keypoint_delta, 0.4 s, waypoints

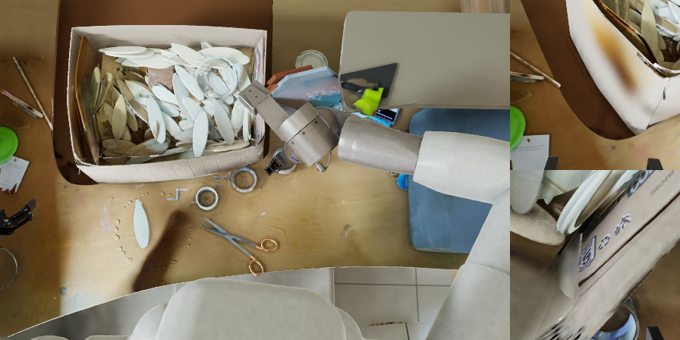R 62 1028 265, -9 99 10, 78 1 63, 63. L -447 937 167, 32 58 75, 92 1 -40, 70. Camera 1080, 0 97 23, 100 0 0

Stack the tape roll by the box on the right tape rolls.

R471493465484497530503494518
